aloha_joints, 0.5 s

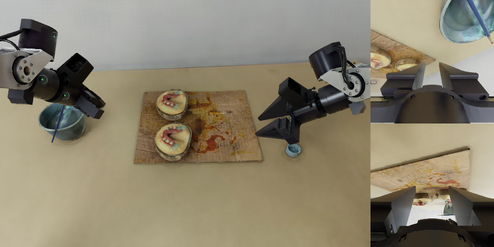R joints 15 98 53 -15 -35 -44, 338 -158 62, 25 66 -71, -93 38 2, 52. L joints -10 94 61 -19 14 31, 404 230 104, 54 -34 -77, 67 73 15, 27. Camera -66 46 515, 68 -4 -73, -6 -100 -1
[-0.166, 1.644, 1.058, -0.333, 0.242, 0.538, 0.31, 0.261, 1.709, 0.921, -0.268, -0.615, -0.771, 0.59]

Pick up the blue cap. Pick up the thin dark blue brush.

[-0.103, 1.440, 0.663, 0.180, -0.032, 0.058, 0.31, -0.040, 1.440, 0.603, -0.246, -0.698, -0.870, 0.59]
